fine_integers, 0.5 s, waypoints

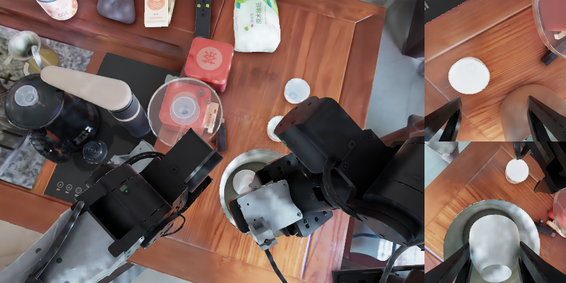R 187 -47 173, -5 43 -90, 92 37 12, 48. L 213 88 101, 14 -11 -98, 69 -70 18, 71. Camera 173 38 630, 24 -2 -97, -6 -100 1
18718,-4738,17257,-15410,-23448,-4925,4819,21338,8830,10136,27587,11323,1287,7122

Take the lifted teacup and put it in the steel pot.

17909,-5502,15938,-12579,-26186,-1600,4177,20167,10674,7881,29247,11915,-124,7172
